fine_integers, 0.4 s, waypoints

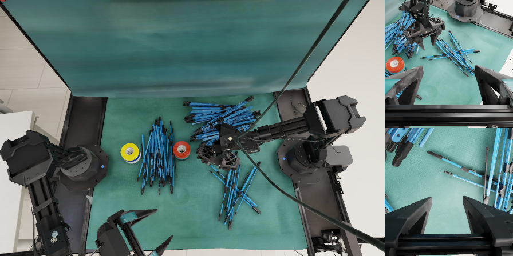R -33 -80 107, -3 8 -100, -36 -93 -6, 37. L -258 96 365, 49 -76 -43, -84 -55 1, 70. Camera -287 19 980, 43 -2 -90, -4 -100 0
-3346,-7971,10691,-30170,5535,655,3652,-25831,9611,36511,20226,-10866,12604,7005

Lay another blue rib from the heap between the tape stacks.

-4905,-15655,9154,-30335,7243,804,3728,-25847,9587,36498,20237,-10879,12605,7020
